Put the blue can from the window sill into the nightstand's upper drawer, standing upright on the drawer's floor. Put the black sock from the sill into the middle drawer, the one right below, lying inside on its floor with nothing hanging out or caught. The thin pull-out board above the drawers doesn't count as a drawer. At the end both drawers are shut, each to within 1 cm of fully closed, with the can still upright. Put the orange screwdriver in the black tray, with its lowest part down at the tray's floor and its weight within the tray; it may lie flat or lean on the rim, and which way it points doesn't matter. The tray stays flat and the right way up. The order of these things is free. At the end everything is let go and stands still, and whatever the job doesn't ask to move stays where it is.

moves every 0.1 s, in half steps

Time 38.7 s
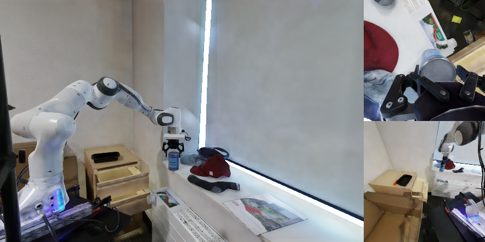C507 R487606554498600497400498501086e394497496

R510504513508498496500
R510504513508498496460
R506504508505498497460
R505504504503498497460
R500502500501498498460
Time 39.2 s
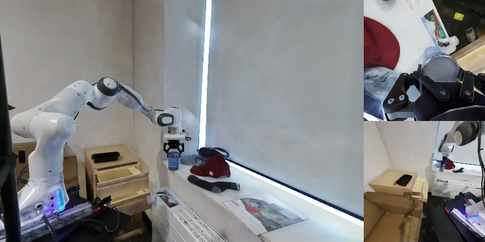C507 R488606556499600500400499501075e394498496

R501502498501500498460
R500502497500500500460
R500502497
R500502497
R500502497
R500502497
R500502497
R500502497
R500502497
R500502497
R500502497
R500502497
R500502497
R500502497
R500466497
R500428497
R484388494498496499490
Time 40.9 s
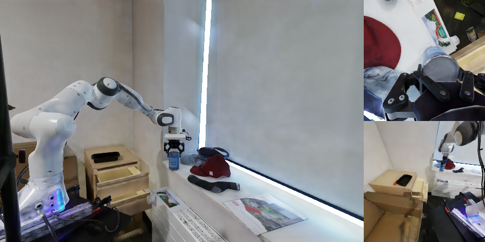C507 R490605556501600500400501500075e393497496

R464350496500494500490
R457362498500494503490
R425394493501488506490
R405432483499484507490
R387458474496480507490e443406453
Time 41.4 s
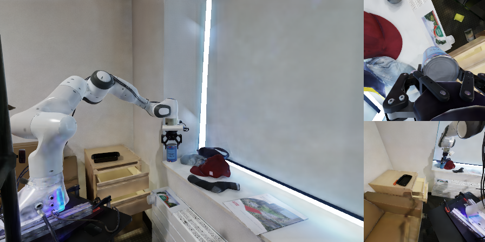C507 R483592558502600500400502494075e387489494

R405466476498484506490e453420456
R403470482500482503490
R401470488503480503490
R392470489503478503490
R407468490503482503490
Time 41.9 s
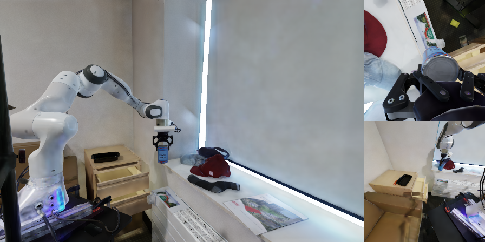C507 R468594556501600498401501484075e378482491

R403468495505482504490
R402470499505482504490
R395474501505480504490
R411472501503484503490
R410474508503484503490e484444448
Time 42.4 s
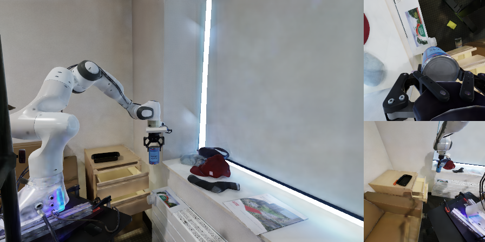C507 R453596557501600498403500475075e371477489

R408476514504484501490e487448450
R401478519506484502490
R418474515506488502490
R415474521505490504490
R415478528503490503490
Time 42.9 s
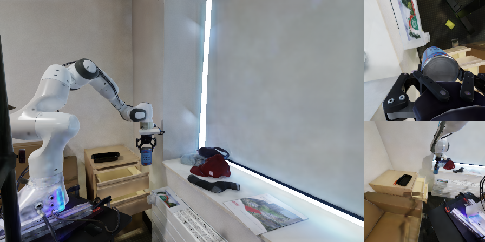C507 R439600560500600498406500466075e367475487

R409482534504490501490
R425478528503494500490
R422480531503494500490
R421482533503492500490
R416486539503492500490
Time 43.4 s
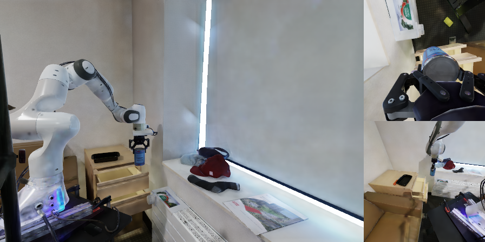C507 R425603566500600499408499460075e363475487

R432484532503494500490
R431488533503494500490
R428492537501492498490
R421496541501492498490
R434492539501494498490e494494495
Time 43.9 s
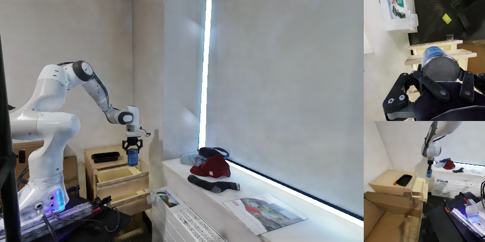C507 R411607571499600499411499455075e359476488

R433492543501494498490e494498498
R431492549501492498490
R426492555501492498490
R444488549503492497490
R439494551503492497490
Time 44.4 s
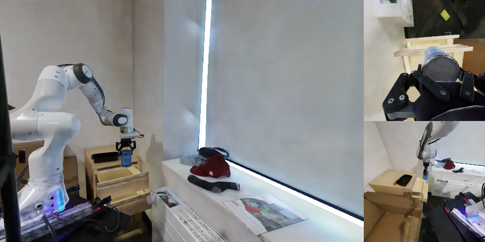C507 R398611577498600499413498450075e356478490

R437500551501492496490
R427506557501492496490
R441500550503494497490
R448514548503494497490
R455528545
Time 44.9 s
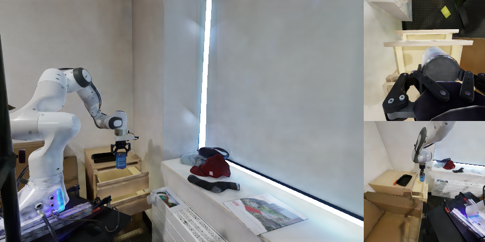C507 R387618582499600499416499446075e352483493

R459536544501496498490
R467550540
R474560538e511548530
R482556534e517544530
R489560532
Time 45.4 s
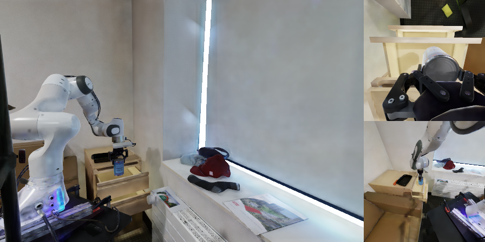C507 R382633583501600498418499443075e351493498

R494560532
R493552533
R490556534506502502490
R488560534506502502490
R486554535505500504490
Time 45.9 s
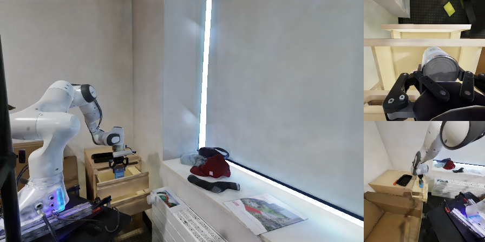C507 R383648583502600498417500444075e353503504

R488550534505500504490
R488540537505500504490
R489524538506500505490
R489514538506500505490
R488508537506500505490
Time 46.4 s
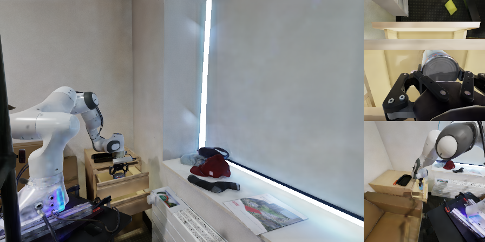C507 R383660583502600497417500445075e354512506

R488502537505500504490
R486498535505500504490
R485494534505500504490e517506504
R485494534506500505490e519504503
R486498530505500504490
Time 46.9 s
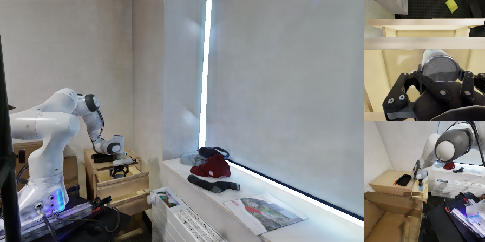C507 R383663584501600498417500445075e355515507

R488504527
R488504524
R488504524
R488504524
R489504522
R488504521
R488504521
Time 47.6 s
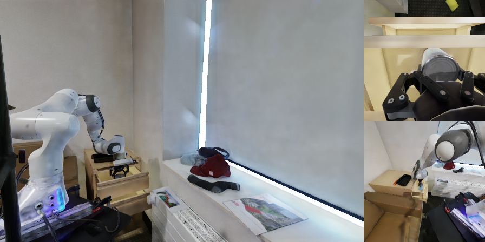C507 R383663585500600499417500445075e355516507

R490504518
R490504515
R493504512
R495504506
R497504503
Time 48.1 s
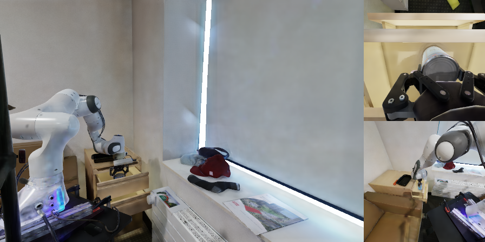C507 R382663587500600500417500444075e356516508

R497502500
hold
R497504500500500500514
R497504500500500500511
R497504500500500500511
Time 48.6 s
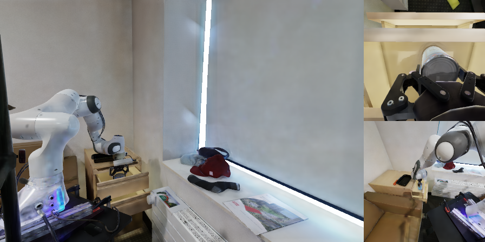C507 R381664587500600500417500444083e356517508

R500500500500500500505
R503492500
R503486503
R503484503
R501486498
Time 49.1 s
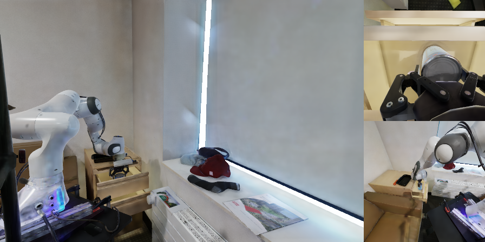C507 R381665588500600500417500444086e357518508

R499488494
R499490492
R499490492
R500456490
R499420489
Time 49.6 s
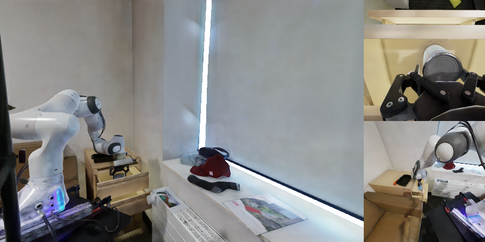C507 R382663589500600501417501444086e357516507

R505382478
R507354464
R518380434496500502490
R525416407497500503490
R533454387497498503493
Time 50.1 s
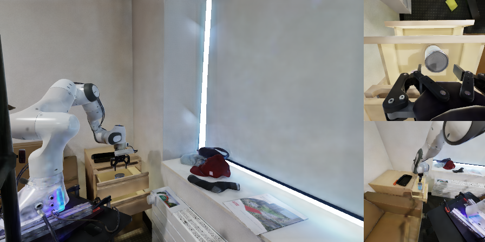C507 R385643584499600502416501445075e357499502

R529480405
R532490412502498501492
R529492418505498504492
R532490415506498505493e543448470
R523488431506498505500e540454474
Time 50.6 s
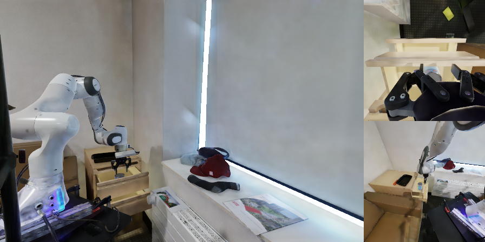C507 R393642568500600501416500445067e361490498

R525502432506498505475
R525516432507496504475
R526530431507496504479
R512556451506498502460
R502574476506498502465
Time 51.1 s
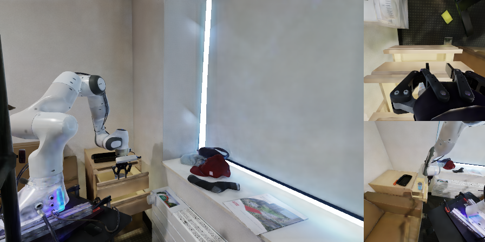C507 R397647556497600502417499445039e369488497

R493588499504498501468
R482586524504498501465
R477578546507500501474
R475556565509500502484
R472536575509500502493
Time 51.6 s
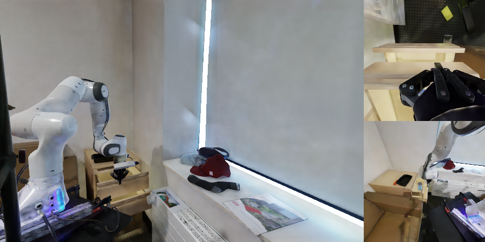C507 R392657559496600504418498443000e371496501

R469524581512502505500
R462518583515504507500
R453518588521504512500
R449522596529504519500
R448522597530502520500e576554509
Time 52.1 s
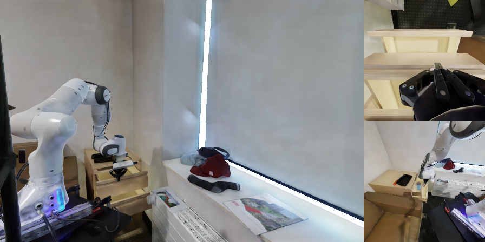C507 R385657571490599514417499444000e374500502

R445522600533502522500
R446522603536500522500
R451522597533500520500
R451524597530500517500
R453524594527502515500
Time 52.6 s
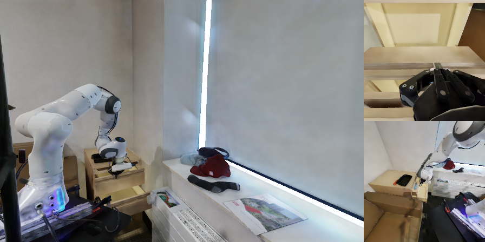C507 R375657584477592530417498444000e390508501

R465524577521502509500
R470522571515502504500
R475522565509500502500
R477522559507500498500
R480522549
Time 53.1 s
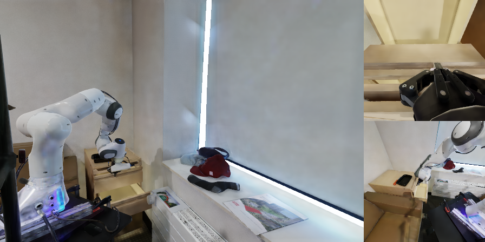C507 R370657593474589537417499444000e392514502

R481522544
R484522538
R486522535
R488522534
R484522538
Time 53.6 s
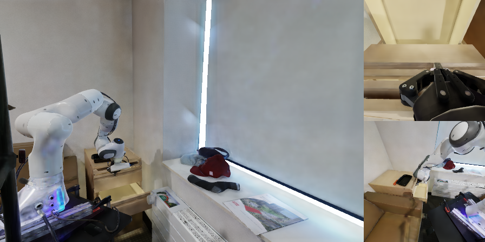C507 R369658596475589537417500444000e389515504

R478520542
R476518542
R474516541
R474514541
R474512541
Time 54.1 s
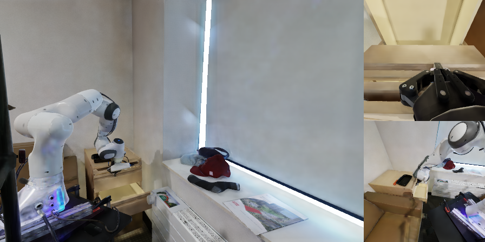C507 R369659597476590537417501444000e387515504

R472512540
R474508538
R474508538
R474506538
R474506538
R490498512
R507492488
R515488476
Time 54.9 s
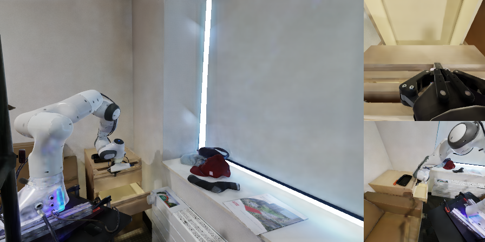C507 R369659597475590537417500445000e388516504

R531478456502500501500
R546472435497496497500
R555470415494494495500
R543474424495494493500
R552452416489492488514
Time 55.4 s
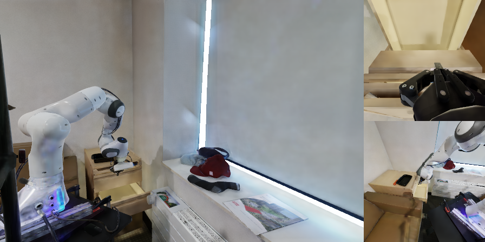C507 R378654589475590537417500444002e395508499

R562432409484488482510
R576408402479484475514
R584390396475482474506
R585378394473482473513
R584374393472484474508
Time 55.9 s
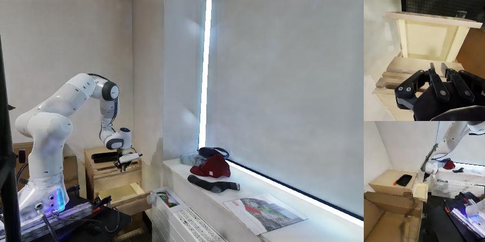C507 R393638576486596525424506436023e388489493

R584378393472486474513
R584384393472488474508
R588394394474488475513
R593400398475488477507e465422427
R585420410478488482511e483440436
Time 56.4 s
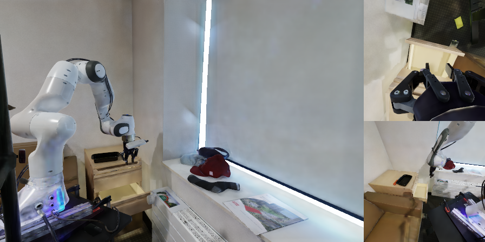C507 R412618560501599510432508427042e377471482

R578436422483490486506
R572448432485490487506
R548464451489494491500
R549470457489494491505
R554472457489492491505
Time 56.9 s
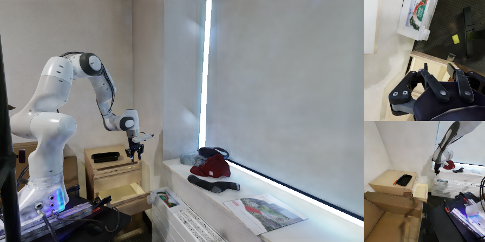C507 R426610549509600503437508423051e377465475

R567470454489490491500
R555474462491492492500
R560476462492490494500
R564478460491488495500
R575478456489488494500
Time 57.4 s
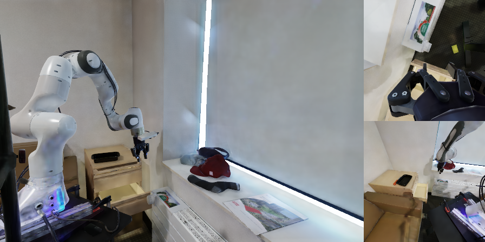C507 R438607542515599499441508420053e378464472

R563480464491490495500
R569484467494490495508
R575486469494488495508
R585488466492486494505
R574490476494488495500
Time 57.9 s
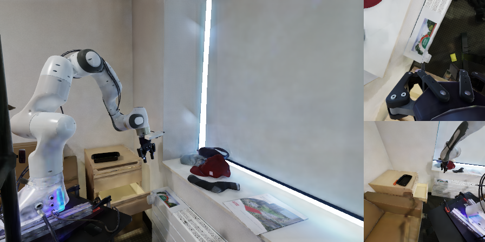C507 R451605535519598496445507417061e381464471

R579494480494488495500
R585498482495488493500
R596502478495486493500
R585506485495488493500e533520514
R591508484495488493505
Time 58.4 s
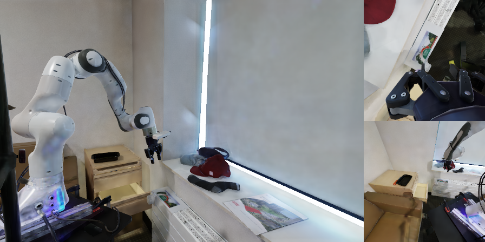C507 R464603528522597494449506414061e385464470

R594510487496488492505
R601512488496486492500
R585512495496488492500
R587512492496488492500
R592512493496486492500
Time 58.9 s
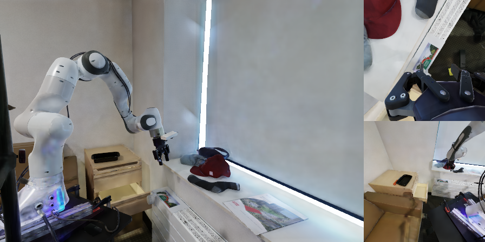C507 R477604522526596493453506412066e391467470

R602512486496484492500
R589512490496486492500
R591512490496488492506
R594514490496486492506
R603512489495486491500
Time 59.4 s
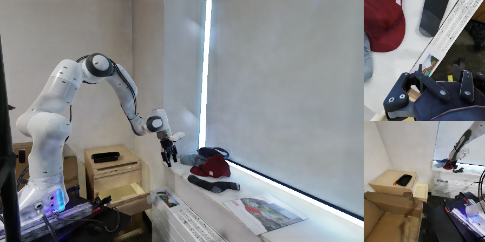C507 R492604516530595492459505409072e396470471

R589512493496488492500
R593514491496488492500e549536510
R596514491496486492500
R604514487496484492500
R590514492498486493500
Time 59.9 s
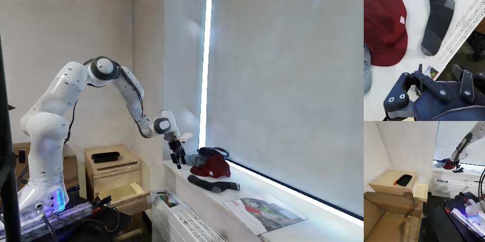C507 R506604511534594491463504407072e403474470

R591514490498486493505
R593516491496486492505
R603516489496486492500
R589516493496488492500
R593518491496486492500
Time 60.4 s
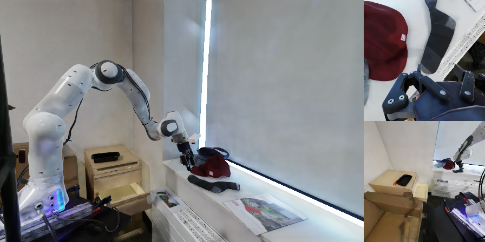C507 R520604505537592491468504405077e410478469

R596518491496486492500
R605516489496484492500
R589516493496486492500
R593518491496486492505
R596518491496486492505
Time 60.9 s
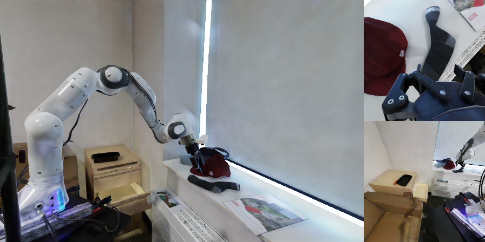C507 R534604499541591491473502404080e417483468

R605518489496484492500
R592518493498486493500
R593520491498488493500
R589520493498488493500
R586520496496488492500
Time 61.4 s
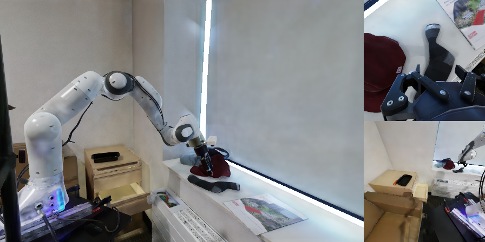C507 R547604494545589491478501402082e424490465

R579520498498488493500
R568520502497488495500e540556486
R559520504498490496500
R550518505498490496500
R543516507498492499500
